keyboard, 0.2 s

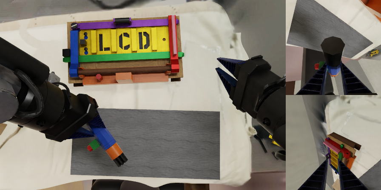R 194 571 124, -31 69 65, 7 70 -71, 25. L -92 605 -23, 44 87 -24, 78 -23 58, 32. Camera 749, 3 100 10, 100 -3 0

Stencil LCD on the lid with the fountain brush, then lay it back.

L> a1 f27 s8 k3 q2 j2 x32
